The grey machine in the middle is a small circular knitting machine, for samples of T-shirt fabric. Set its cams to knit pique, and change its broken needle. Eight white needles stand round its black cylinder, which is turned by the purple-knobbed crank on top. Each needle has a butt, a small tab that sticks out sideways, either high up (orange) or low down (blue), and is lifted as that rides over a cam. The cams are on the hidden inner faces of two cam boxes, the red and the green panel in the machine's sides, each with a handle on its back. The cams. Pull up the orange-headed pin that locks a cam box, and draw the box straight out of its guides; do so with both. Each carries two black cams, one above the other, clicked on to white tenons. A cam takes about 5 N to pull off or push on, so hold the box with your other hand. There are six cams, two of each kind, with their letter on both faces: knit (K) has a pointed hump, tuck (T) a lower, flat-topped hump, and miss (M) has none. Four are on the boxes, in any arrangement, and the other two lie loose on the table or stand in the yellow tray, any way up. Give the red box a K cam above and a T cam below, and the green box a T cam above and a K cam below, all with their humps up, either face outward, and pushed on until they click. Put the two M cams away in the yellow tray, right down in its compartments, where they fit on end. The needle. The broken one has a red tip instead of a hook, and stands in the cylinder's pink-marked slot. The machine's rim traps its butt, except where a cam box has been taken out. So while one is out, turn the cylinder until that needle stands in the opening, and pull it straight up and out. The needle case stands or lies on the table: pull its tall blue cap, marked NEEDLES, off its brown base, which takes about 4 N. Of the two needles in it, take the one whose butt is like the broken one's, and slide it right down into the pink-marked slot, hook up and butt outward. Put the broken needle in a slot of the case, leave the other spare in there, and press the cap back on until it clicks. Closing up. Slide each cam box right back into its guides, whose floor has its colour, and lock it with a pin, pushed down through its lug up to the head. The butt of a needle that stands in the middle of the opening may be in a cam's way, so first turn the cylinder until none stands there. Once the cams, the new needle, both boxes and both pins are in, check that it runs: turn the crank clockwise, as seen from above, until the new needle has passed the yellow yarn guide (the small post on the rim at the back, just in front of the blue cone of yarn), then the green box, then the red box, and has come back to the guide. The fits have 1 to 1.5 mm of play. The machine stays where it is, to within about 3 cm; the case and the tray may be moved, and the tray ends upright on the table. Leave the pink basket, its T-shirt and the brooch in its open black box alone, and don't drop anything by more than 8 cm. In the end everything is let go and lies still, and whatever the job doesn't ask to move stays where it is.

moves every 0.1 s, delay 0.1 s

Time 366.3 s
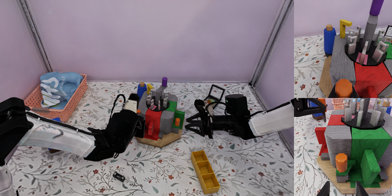C540 R537643379409531527529501596035 L490632381529528591596498471017

L503507504
L503508504
L503508503
L502504502
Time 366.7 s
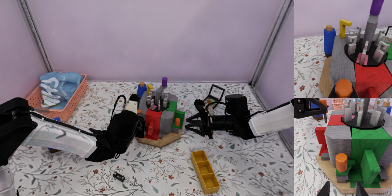C540 R537643379409531527529501596035 L491634382528528592596500471017

L501498501
L501495501
L501497500
hold
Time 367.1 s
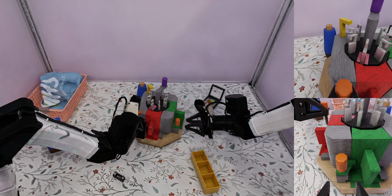C540 R537643379409531527529501596035 L491634382527526592596500471017

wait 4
L502498500501501498490
L503497500503501495490
L502503500503501496490
L500511498
L499518497
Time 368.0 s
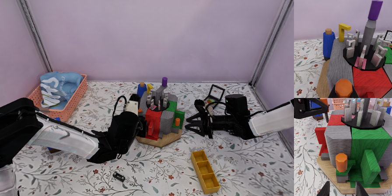C540 R537643379409531527529501596035 L492632382529522593596496471017

L498519497
L499516498499501502490
L498515499
L498514499
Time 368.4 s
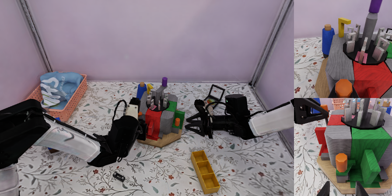C540 R537643379409531527529501596035 L492636382529522593596497471017

L498513499
L498511499
L498508499
L498508499
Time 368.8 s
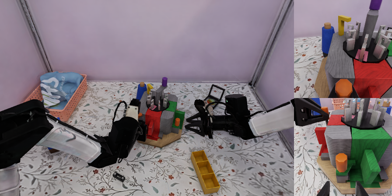C540 R537643379409531527529501596035 L492637382529523593596497471017

L498509499
L498508499
L499506499
L500503499
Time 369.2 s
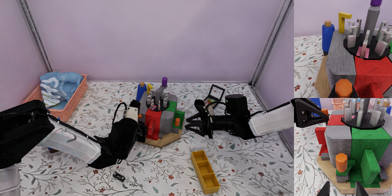C540 R537643379409531527529501596035 L491639381529524593596498471017

hold
hold
hold
hold
hold
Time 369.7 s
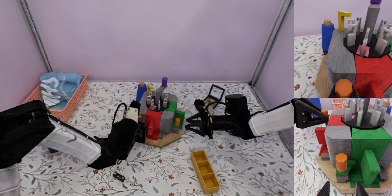C540 R537643379409531527529501596035 L491639381529524593595498470017

hold
L500503500499500501508
L500506500497500502500
L499505501
L499503503498499501500
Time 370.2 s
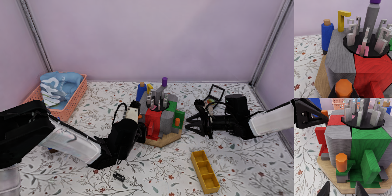C540 R537643379409531527529501596035 L491639381529524592595499470018

L500506502
L501508501
L502512500499500499500
L502512500
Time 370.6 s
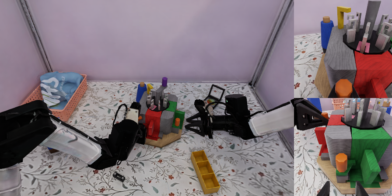C540 R537643379409531527529501596035 L491642381529526592595500470018

L502508499
L501507499
L500506499499500499500
L499507500
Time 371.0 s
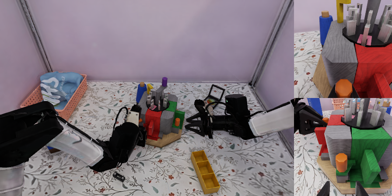C540 R537643379409531527529501596035 L491644381529526592595500470018

L499509500
L499510499498500500500
L499508499
L499507499
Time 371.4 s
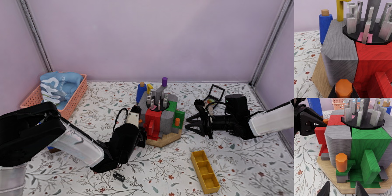C540 R537643379409531527529501596035 L491645381529525592595499470018

L499507499
L499507498
L500507498
L500506498
L499506499
L498506499
L498506499
L499506499
L499506499
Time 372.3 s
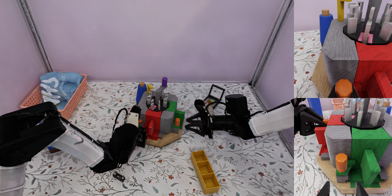C540 R537643379409531527529501596035 L491645381529525592595498470018

L498506499
L499506499
L498505500
L499505499
R524514496498501492500 L499505499499500502519
R547528493496501483500 L499505499499500502519
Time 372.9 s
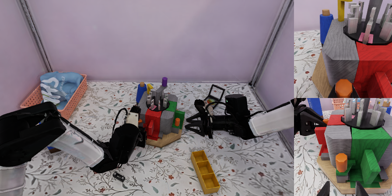C540 R537644378409532527529500596035 L492645381530525592595497469023

R565529490495502480500 L492504491499498503513
R571519487496502480500 L487498483500496502500
R567506482498500483500 L489485477502497499500
R564499479499498485500 L496466476506499494500
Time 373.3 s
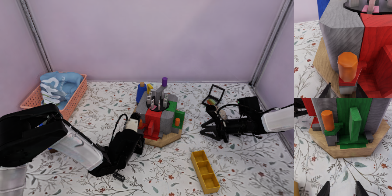C540 R558651378418549531535500594035 L487656375527536589595506468036

R564501480498498486500 L501454487508498490500
R564504483496498487500 L504450498510497487500
R562506486495497489500 L505455506509496487500
R560509487493495491500 L504461507509496488500
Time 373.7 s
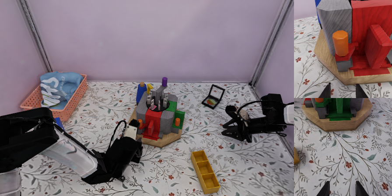C540 R580650377426558534538495592035 L487654370529536588594507466036

R561513489492496494500 L504462507508496488500
R561515489492497496500 L504462508508496489500
R548517493493499499500 L504463507508497489500
R533519499494501500500 L505468506507498490500
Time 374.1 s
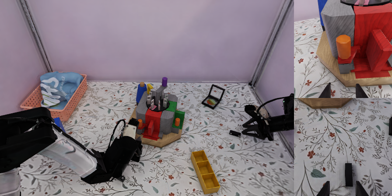C540 R602654380431563534541495591035 L487650370528533590595505469036

R513515497494500501500 L506477504505499492500
R501509494495499502500 L505489503503500496500
R498502494496499501500 L504496502
R498499494497499501500 L504498501
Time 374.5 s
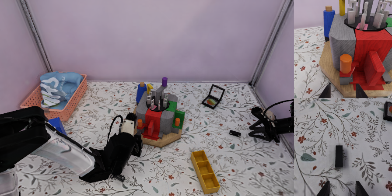C540 R605658380431564533541497591035 L487645371529527592595500470036

R497499494497499501500 L504500501
R498499494497499501500 L503501501
R498499495497499501500 L502501501
R499499496 L501503500
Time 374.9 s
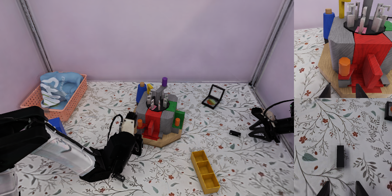C540 R605658380430564532541498591035 L488644372529526592595499470036

R499500498 L501504499
R499501498 L501504499
L501504499
L501504500
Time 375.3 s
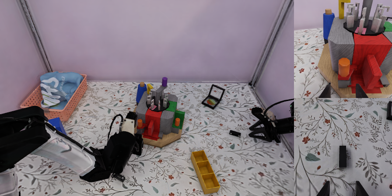C540 R605658379430564531540500592035 L488643372529526592595499470036

L500504500
L500504500
L500504499
L501504499
L500503499
L500502499
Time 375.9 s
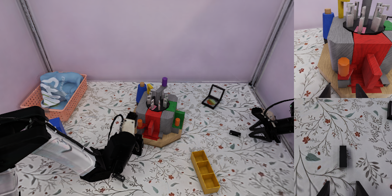C540 R605658379430564531540500592035 L488644372529527592595500470036

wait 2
R494506509502501500500
R488512516503503499500
R483516517503503500500
R480518512
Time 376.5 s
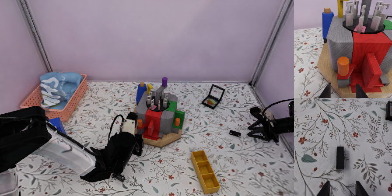C540 R603659381430564532541498591035 L488644372529527592595500470036

R481517505498501501500
R482516500497500502500
R487511498497500501500
R491508497
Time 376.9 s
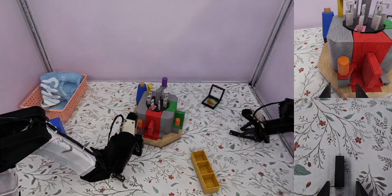C540 R597664383430564531539499592035 L488644372529527592595500470036

R496504498
R497503498
R497503498
R497503497
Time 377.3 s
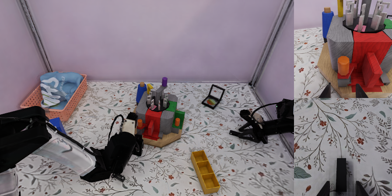C540 R597665383430564531540499592035 L488644372529527592595500470036

R497502498
R497502498
hold
hold
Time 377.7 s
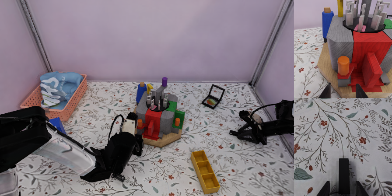C540 R596666382430564531540501591035 L488644372529527592595500470036

hold
hold
R501499500501500500465
R501499500501500500465
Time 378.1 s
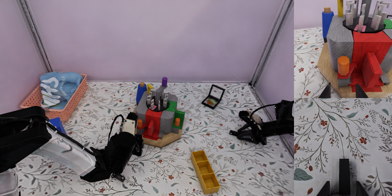C540 R596666382430564531541501591018 L488644372529527592595500470036

R500499500500500500482
R500499500500500500487
R500499500500500500487
R500499500500500500487
R494483493485507503490
R489468486471515506490
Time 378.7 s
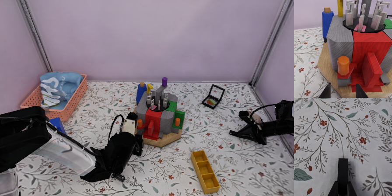C540 R596666382430564531541502591013 L488644372529527592595500470036

R478465486461519506490
R471464492459521505490
R466472493458522503490
R465480489455523501490
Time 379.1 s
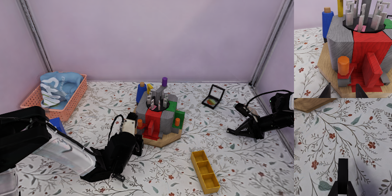C540 R587658379430569518554535577013 L488644372529527592595500470036

R467483486455524498490
R469482486456525495490
R469482484457526492490
R470482481457527490490
